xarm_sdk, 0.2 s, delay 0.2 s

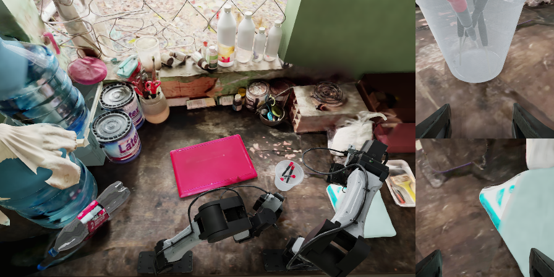R 229 -414 203, 29 -23 -93, -42 -90 9, 70. L 230 -210 28, 73 -61 -31, -64 -77 -1, 52. Camera -115 49 984, 57 2 -82, -1 -100 -3
right.set_servo_cartesian([228.6, -414.1, 202.8, 174.3, -21.2, -23.1])
right.set_gripper_position(602)
left.set_servo_cartesian([229.9, -210.4, 27.8, -178.4, -72.2, -41.3])
left.set_gripper_position(450)

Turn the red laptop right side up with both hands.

right.set_servo_cartesian([228.6, -414.0, 202.7, 174.4, -21.1, -23.2])
left.set_servo_cartesian([247.7, -221.9, 28.4, -178.5, -73.8, -40.4])
left.set_gripper_position(458)
